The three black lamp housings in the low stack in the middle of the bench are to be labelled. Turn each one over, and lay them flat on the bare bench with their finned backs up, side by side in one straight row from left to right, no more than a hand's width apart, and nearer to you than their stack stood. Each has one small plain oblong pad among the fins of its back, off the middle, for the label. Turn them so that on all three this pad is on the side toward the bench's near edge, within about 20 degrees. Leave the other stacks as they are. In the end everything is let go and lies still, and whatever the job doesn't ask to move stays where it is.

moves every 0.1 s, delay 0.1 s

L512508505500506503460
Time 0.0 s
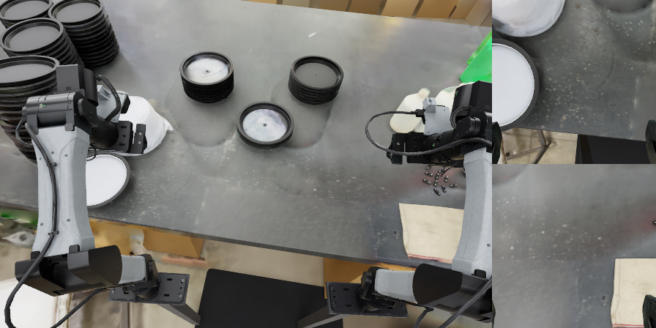C557 R601638350505586551600498493098 L429639356501589545600502494098

L524515511501513507460
L521513509501512507460
L521512507502512509463
L523512510503514510474
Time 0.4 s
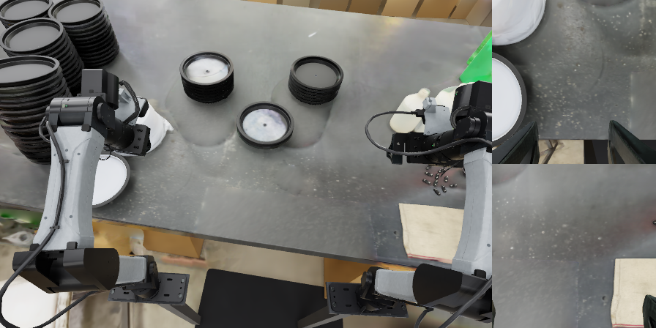C557 R601638350505586551600498493098 L439646360503590544597508478026

L519510507503512509492
L519511508503513509500
L523513511503515511500
L519510508503513509500
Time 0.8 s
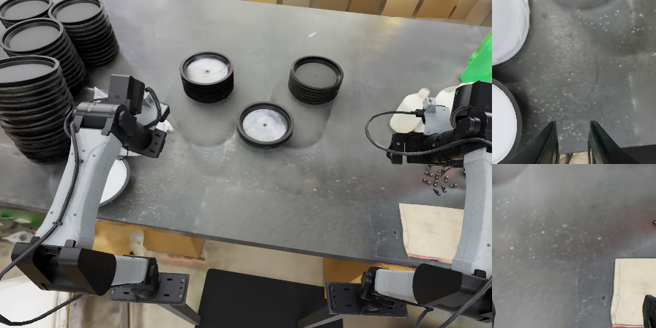C557 R601638350505586551600498493098 L446651362503589545592515464023

L520512509502513510500
L523516512503515511500
L520515511502513509500
L520518511501513510500
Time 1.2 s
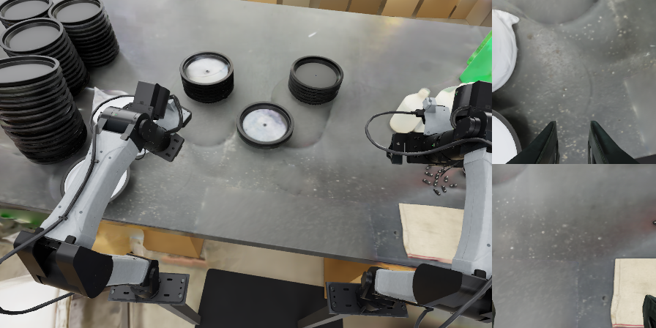C557 R601638350505586551600498493098 L455656365504588548583524449023

L523518514502515511500
L520515511502513509500
L520518511501513510500
L524518513503515511500
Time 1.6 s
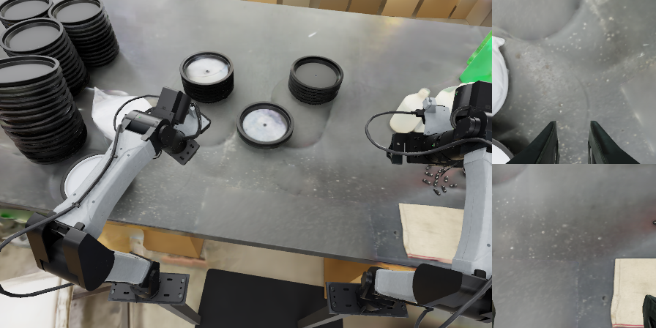C557 R601638350505586551600498493098 L463661369504587550572532438023

L521516511502513510500
L521519511501514511500
L524518514503515511500
L521516511503513509500
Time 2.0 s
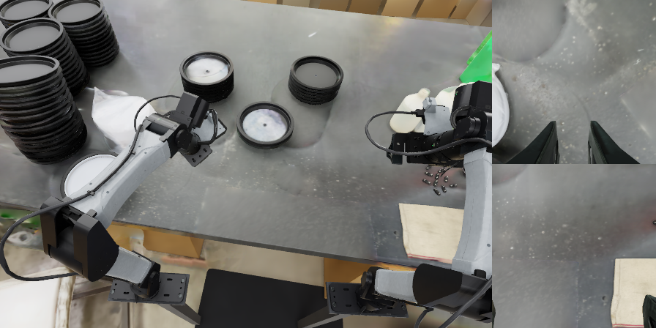C557 R601638350505586551600498493098 L471666372505586551560539430023

L522519510502514510500
L525519513503516511500
L522517512503514510500
L522519511502515511500
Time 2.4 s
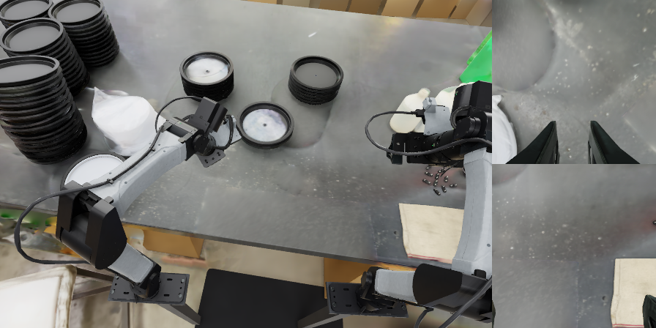C557 R601638350505586551600498493098 L479672375506585553545545423023

L525518513504516511500
L522516511503514509500
L524518511503515510500
L527518514504516511500
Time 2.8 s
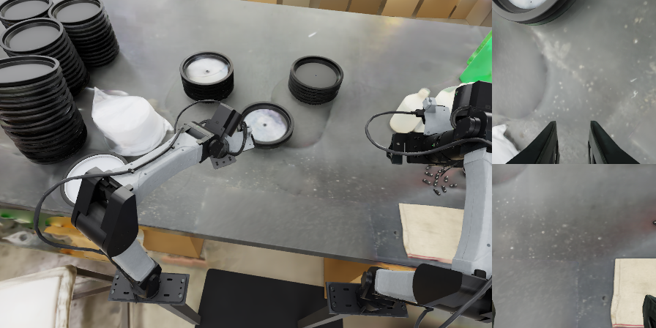C557 R601638350505586551600498493098 L487678379508584554529550419023

L524515512504514510500
L525515513505515510500
L529510518507516509500
L525509515506513508500
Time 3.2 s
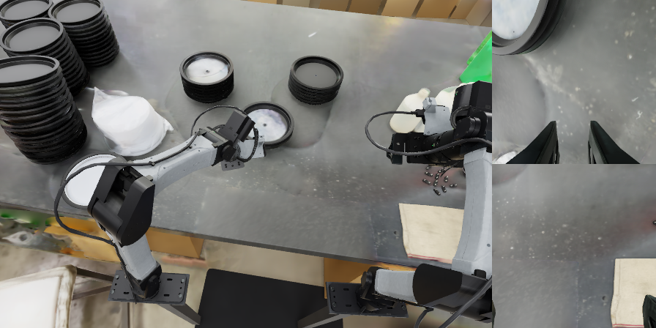C557 R601638350505586551600498493098 L495685382509582556511555417023

L527509516505514509500
L528504518507514507500
L530502520508514506500
L520500514506510505500
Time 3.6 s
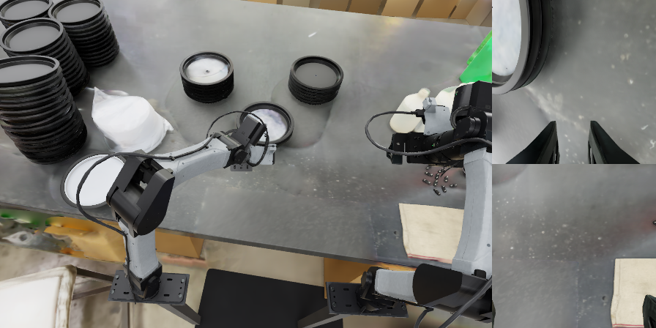C557 R601638350505586551600498493098 L502692385510582557495558418023

L517498513505508504500
L517496513506507503500
L519496514506507502500
L517498511505507503500
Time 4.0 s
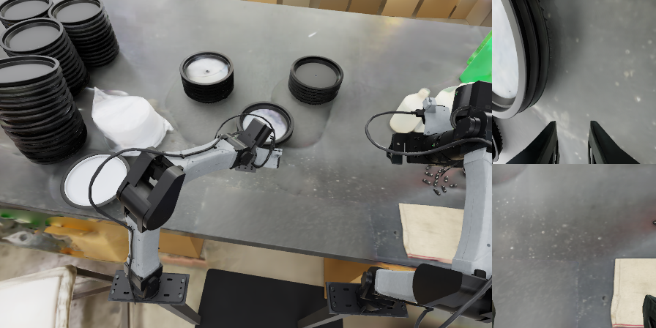C557 R601638350505586551600498493098 L506694386512581558485559421023

L515497511504506502500
L515495511505505502500
L515494511505505501500
L515495511505505501500
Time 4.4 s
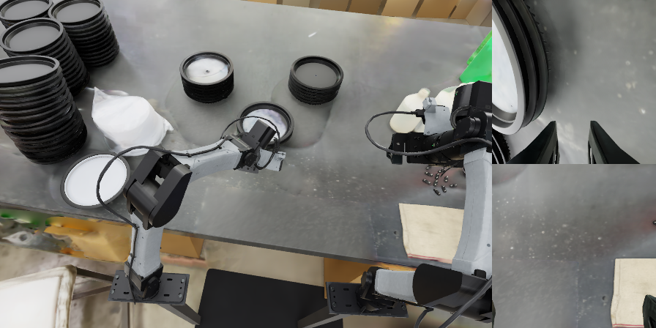C557 R601638350505586551600498493098 L509696388512580558479560423023

L513495510504504501500
L511494509504503500500
L510492508504502499500
L508491508503501499500
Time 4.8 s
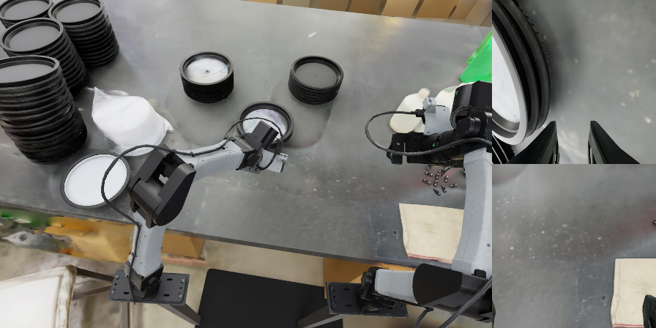C557 R601638350505586551600498493098 L510697388513580559476560424023

L508492507503500499500
L508492507503500499500
L507493506
L505494505
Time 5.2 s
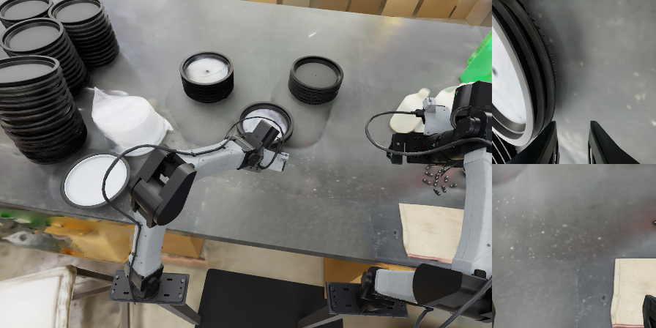C557 R601638350505586551600498493098 L512695389514579560476562425023

L503496503
L501498502
hold
hold
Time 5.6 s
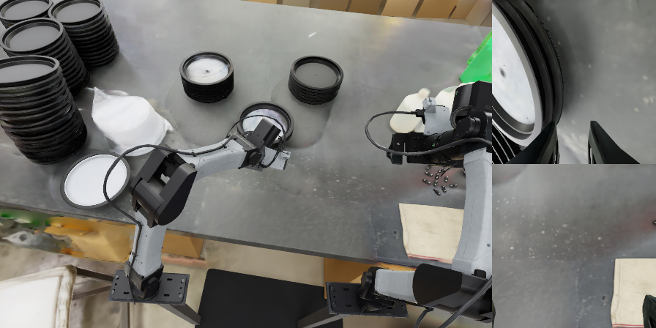C557 R601638350505586551600498493098 L512695390514578561476562425023

hold
L501502510500500499511
L502505520500500499511
L502505516500500500506
L499506517
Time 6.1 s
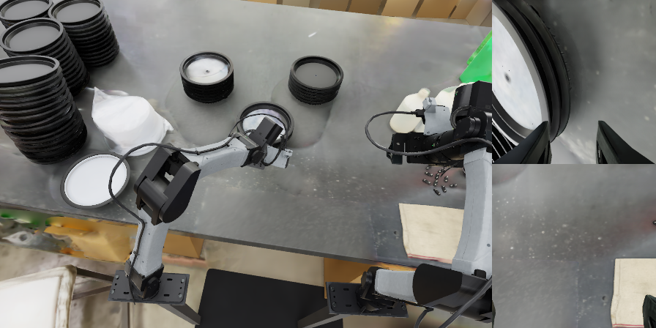C557 R601638350505586551600498493098 L514696393514578561475563426033

L498503518
L497503520
L496504513
L496505509
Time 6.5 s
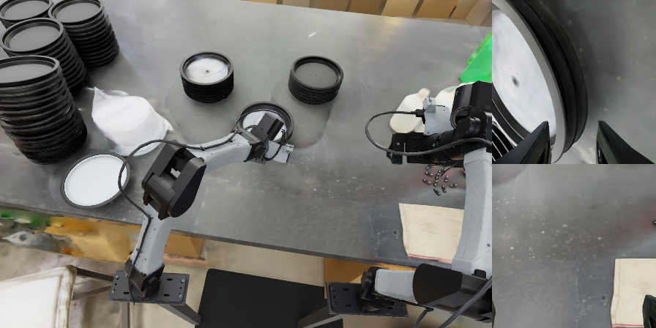C557 R601638350505586551600498493098 L515696399513577563476564427033

L497505508
L497505509
L497505509497501499500
L497506508497501499500
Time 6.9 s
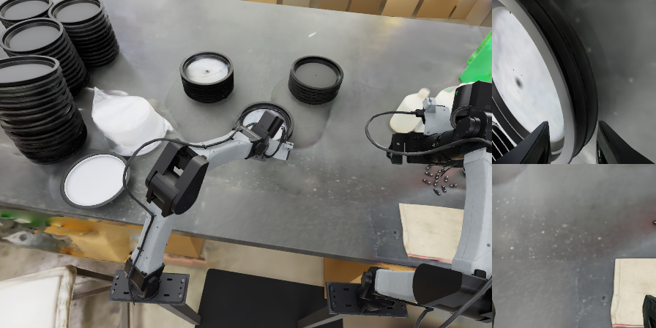C557 R601638350505586551600498493098 L515697402513577563476564427033

L498505508497501498500
L497505506497501498500
L497504503
L497504501
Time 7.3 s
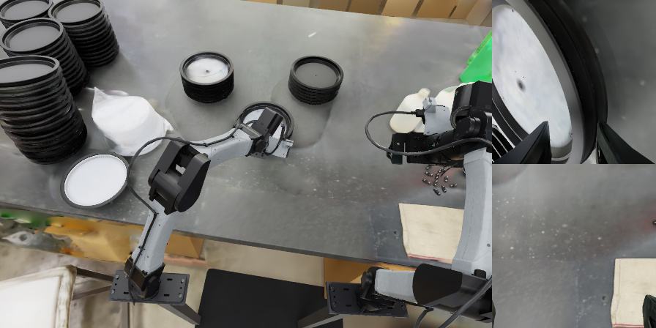C557 R601638350505586551600498493098 L515698404513577563476564427033

L497503500
L497504500
L497504500
L497503500
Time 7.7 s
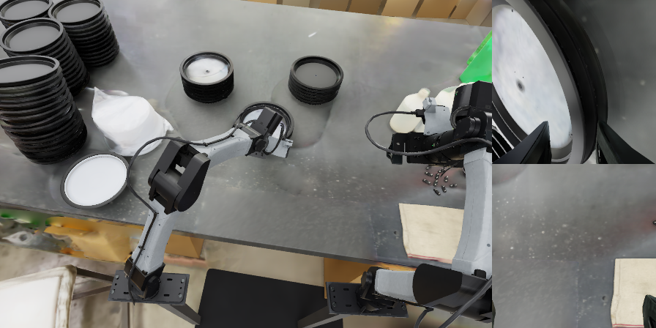C557 R601638350505586551600498493098 L515698404514578562476563426033

L499502500
hold
L501502505
L502502512
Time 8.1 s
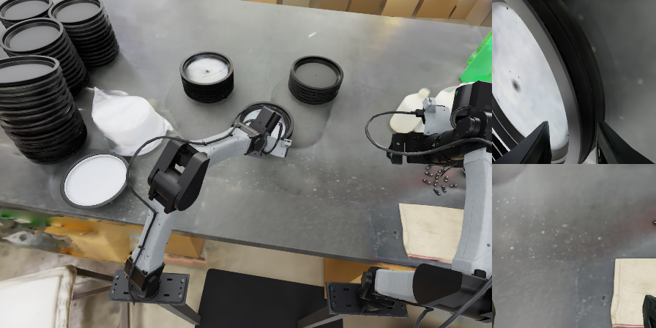C557 R601638350505586551600498493098 L515699404515578560476562425033

L502503513501500501494
L501504510501499501494
L501504506
L501503505
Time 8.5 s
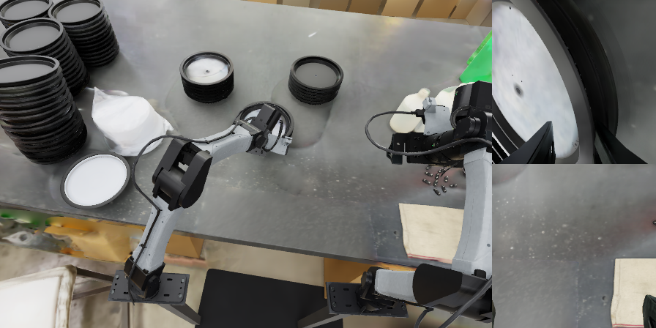C557 R601638350505586551600498493098 L516699408515578561476562425028

L500504504
L499503502
L499503502
L498503502
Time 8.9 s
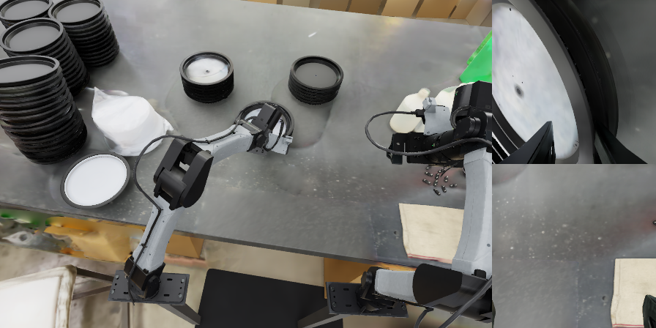C557 R601638350505586551600498493098 L516699408515578561476562426028

L498504502500500501473
L498504502500500501473
L499499502501500500491
L500498501501500500492
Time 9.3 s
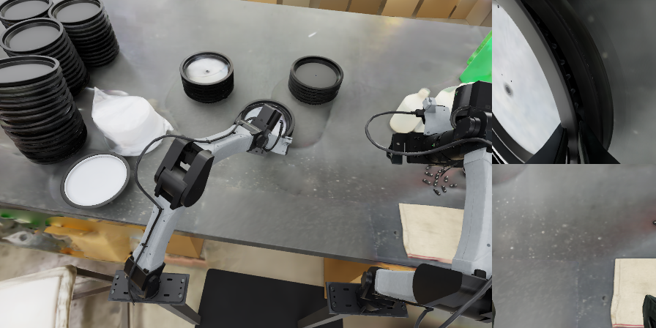C557 R601638350505586551600498493098 L516701408515579560476562425009

L500498500501500500492
L500493499
L499488498
L499476499
L500464499
L501453500
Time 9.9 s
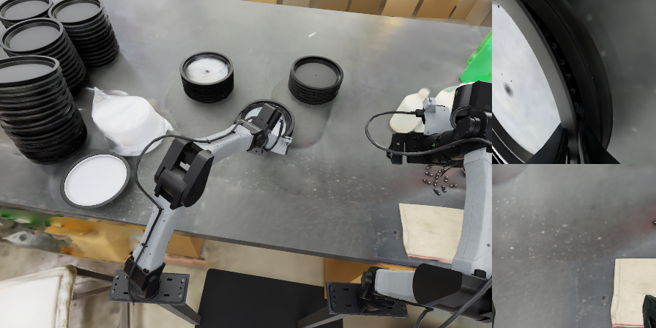C557 R601638350505586551600498493098 L515700407513581558475559423009

L502445503504500498492
L504449505506500496492
L505456507507499495492
L504464505507499495492
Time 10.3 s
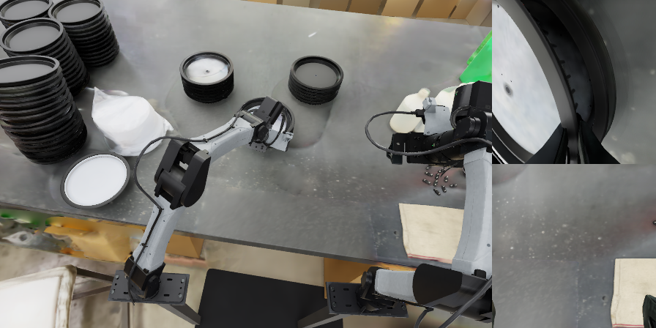C557 R601638350505586551600498493098 L515694407512582556473557422009

L503467504506499496492
L503467504506499496492
L503467504506499496492
L503469504506499496492
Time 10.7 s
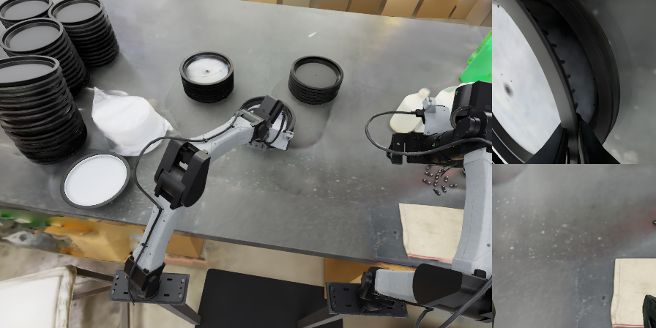C557 R601638350505586551600498493098 L516693408512581557473558423009

L502473502505499497492
L501477501504499497492
L501482501503499498492
L500490500
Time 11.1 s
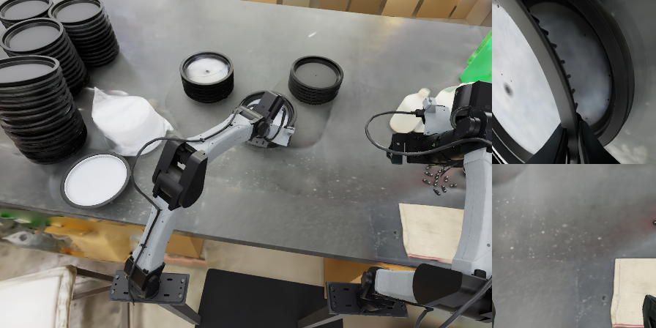C557 R601638350505586551600498493098 L516687408515579560475561425009

hold
L499504499
L499505499
L499505499
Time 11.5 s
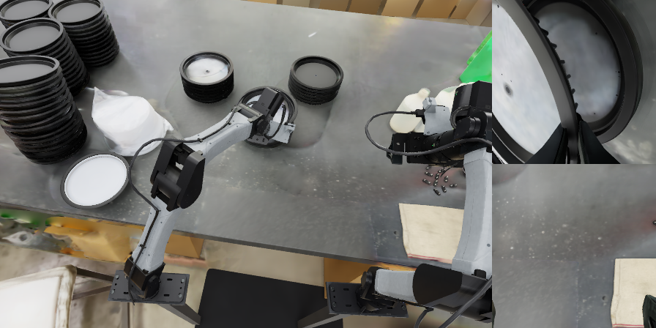C557 R601638350505586551600498493098 L516685408514578560476562425009

L499504500
L500505500
L500504500
L500504499
L500504500
L500504500
L499500485497495500492
L499496470494490501492
L499492464494486500492
L502482461496484498492
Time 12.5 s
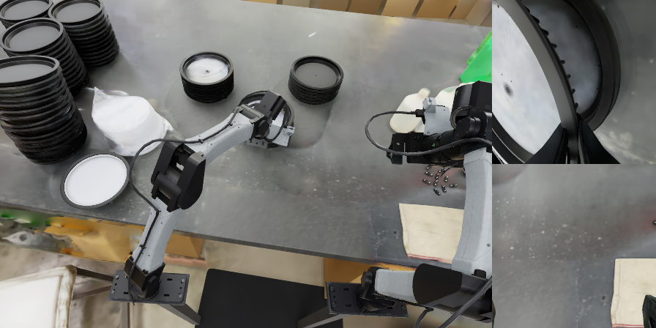C557 R601638350505586551600498493098 L514688401506583555479555419009

L501476462497482497492
L498476467497482497492
L499475470498480495492
L500473469498479493492
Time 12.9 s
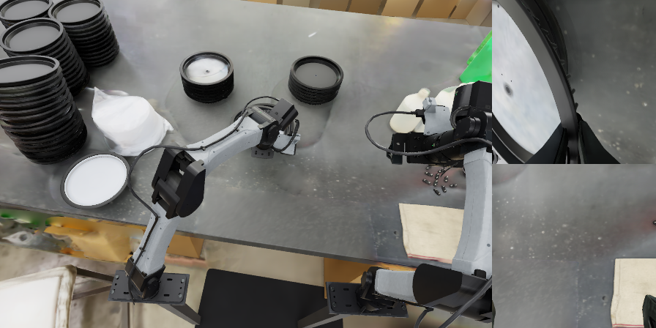C557 R601638350505586551600498493098 L514683385496589546493546412009

L501474473499481493492
L503473472499480491492
L503474469497479490492
L502479474498482492492
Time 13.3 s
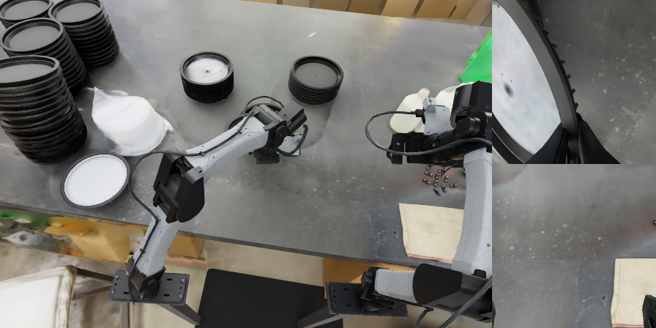C557 R601638350505586551600498493098 L514678375492591541509541409009

L505480473497482488492
L505481467494481486492
L505483462491480484492
L508484461490480482492
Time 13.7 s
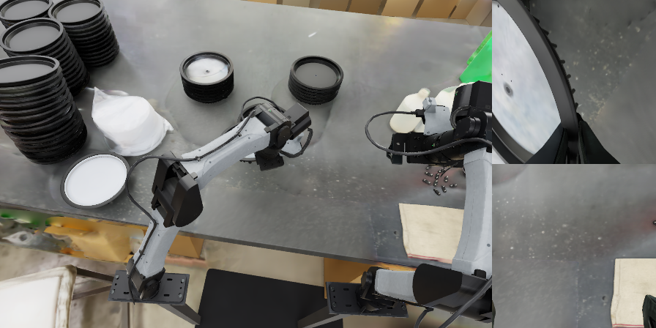C557 R601638350505586551600498493098 L515673366494594534529534411009

L509487463488482481492
L507493462484483482492
L506498463481485483492
L507501463479486484492
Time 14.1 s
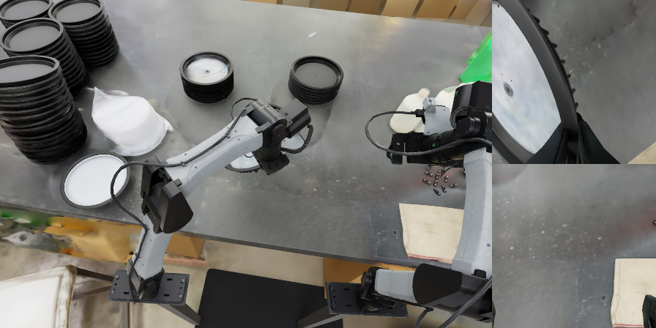C557 R601638350505586551600498493098 L519665355511597523553514416009

L508500465478488484492
L509497467477489484492
L510493469477491483492
L509491473476491482492
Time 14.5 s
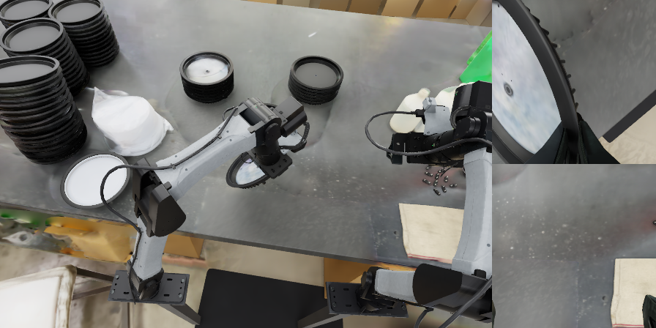C557 R601638350505586551600498493098 L522662348524597510561493421009

L510489477476491482492
L511488479475492482492
L514488481474493482492
L516485483474493481492
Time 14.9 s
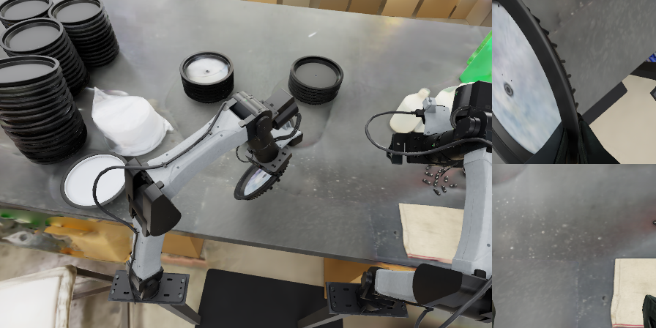C557 R601638350505586551600498493098 L525657345538592495567469432009

L519483487475493480492
L521483491475493480492
L523484497475493479492
L524486501475494479492
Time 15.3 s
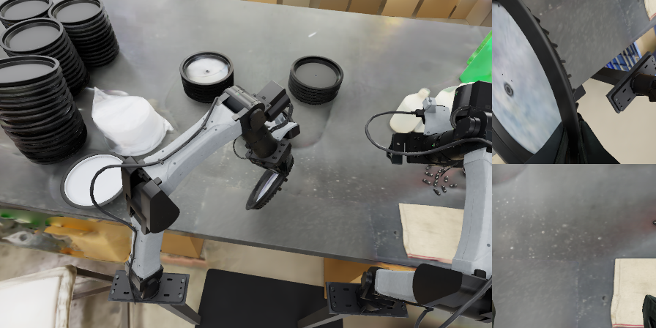C557 R601638350505586551600498493098 L529651344554583484566446447009

L526491506475494479492
L527495508475495479492
L526502510476496479492
L522509510475497480492
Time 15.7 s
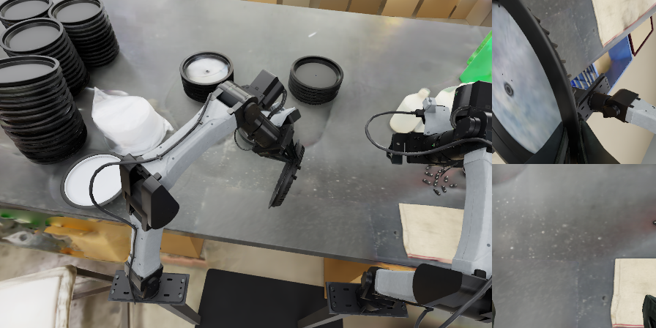C557 R601638350505586551600498493098 L537644351573566482556427460009

L517518507474499483492
L513520505475500484492
L511519503477501485492
L509519500478502486492
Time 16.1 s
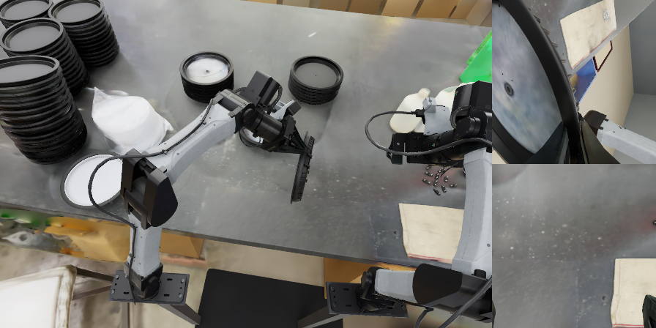C557 R601638350505586551600498493098 L543646359586547481542413473009

L502518496480504488492
L496518493482506489492
L487518491484507489492
L482516490487508489492
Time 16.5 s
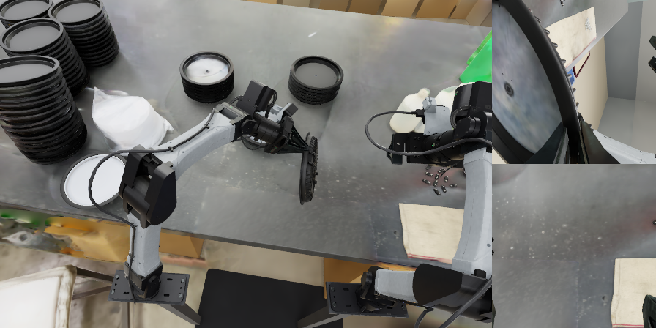C557 R601638350505586551600498493098 L544650362591537480534408481009

L479515488488508490492
L480510486490508489492
L482506485492509488492
L482507483492509489492
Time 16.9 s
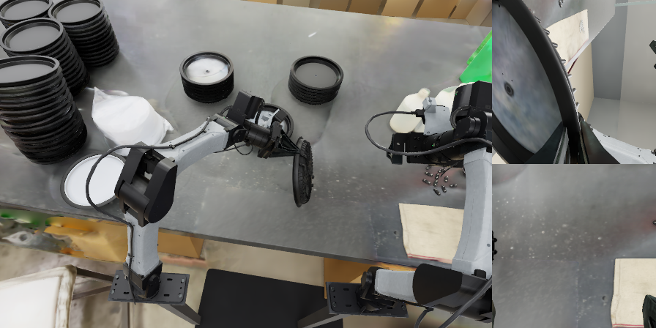C557 R601638350505586551600498493098 L539656364593530479527405485009

L483511483491509490492
L483513483491509491492
L484514484491509492492
L484515484491509493492
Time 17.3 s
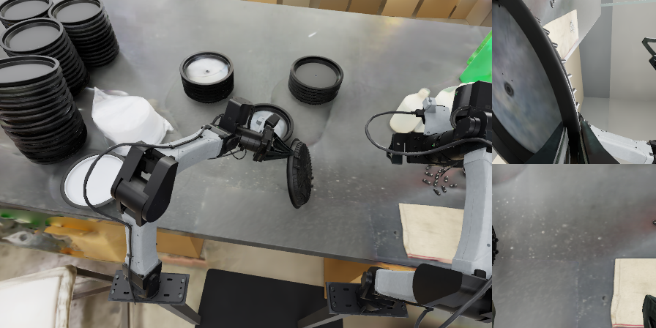C557 R601638350505586551600498493098 L535660364595522478519403487009

L483519483491509494492
L482525482490509495492
L475532484490509498507
L468536486489508500500
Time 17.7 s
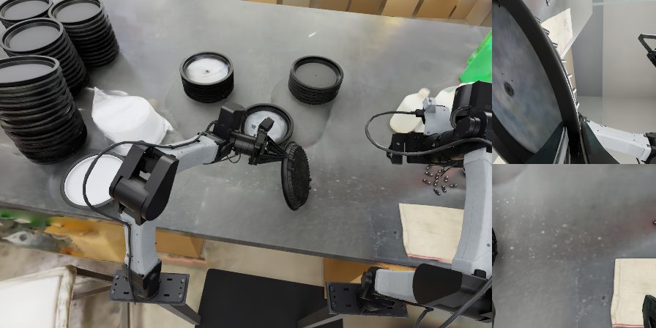C557 R601638350505586551600498493098 L531663364596518477516402489009

L469534488492508502529
L474534488494507504529
L481529492502507504540
L486523500509507503528
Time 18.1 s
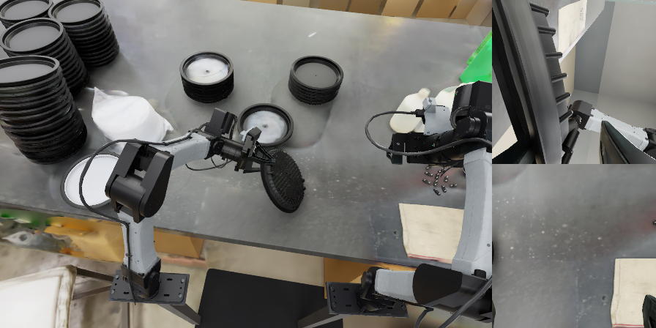C557 R601638350505586551600498493098 L522671362593525472526403501051

L485535506511505505515
L485547508511504507500
L488545506507504506500
L489548504505503508500
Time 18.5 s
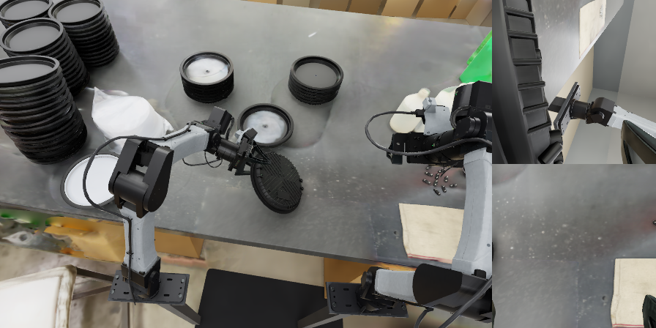C557 R601638350505586551600498493098 L517679364589537473535407490065

L489550504504503509500
L492541501501503506500
L493540499498503506500
L495537498498502505500
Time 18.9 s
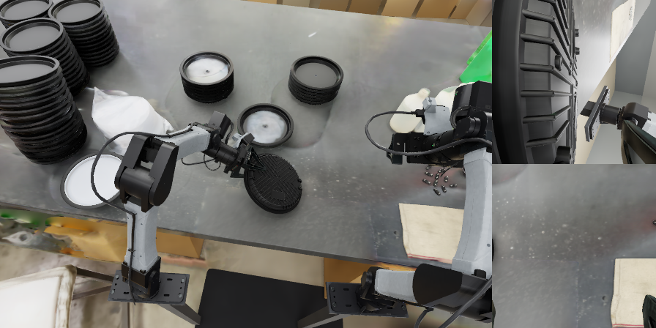C557 R601638350505586551600498493098 L515689366584548476545412483065

L496540496497502506500
L496543493497502507500
L485537494496503507500
L473529496496503507500
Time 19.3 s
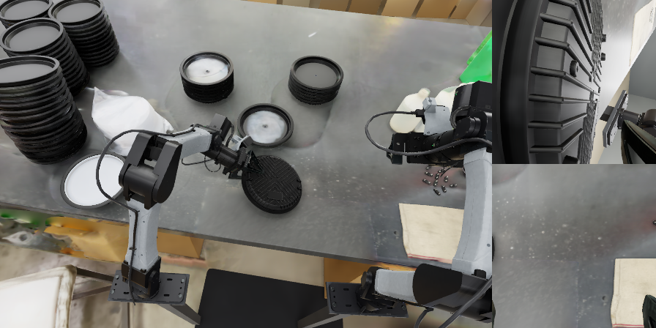C557 R601638350505586551600498493098 L513696367580555477552417481065

L465516500497503507500
L463505508501502505500
L475504506502503502500
L482484502501504501500
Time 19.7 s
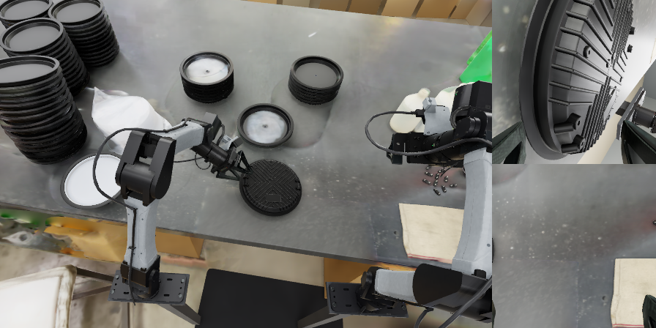C557 R601638350505586551600498493098 L502696370575563478560422482065

L483465498499504503500
L488470500501503501500
L493483503504502498500
L497499498501502497500
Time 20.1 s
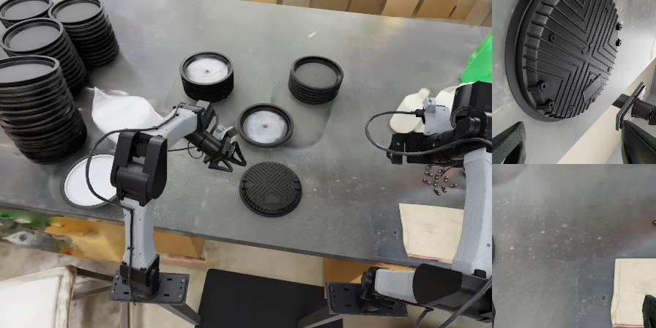C557 R601638350505586551600498493098 L498686372572566478563425479065

L498507494497502498500
L499507494496501498500
L499507494496501497500
L500506495496501497500
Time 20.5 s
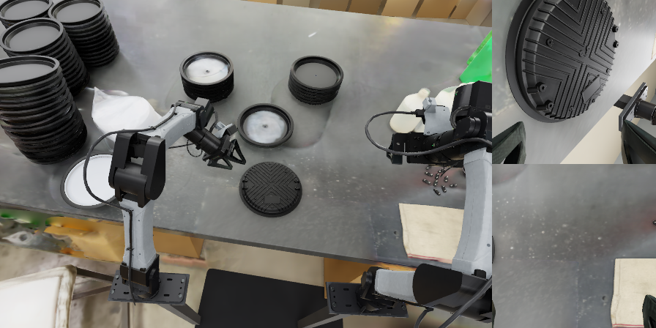C557 R601638350505586551600498493098 L498686372571567479563426477065

L500506494496501497500
L501507495496501498500
L502507495496500499500
L501508496496500499500
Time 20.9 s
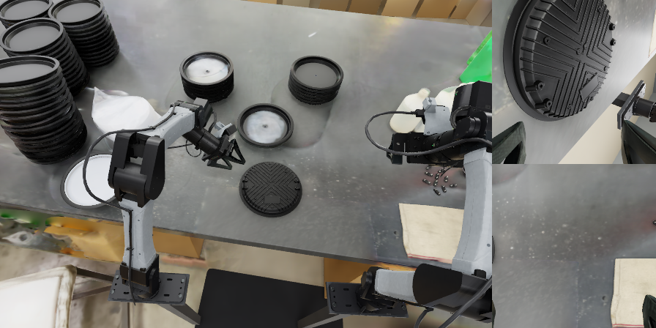C557 R601638350505586551600498493098 L498685371572565477561424477065

L500507497496500500500
L500505498
hold
hold
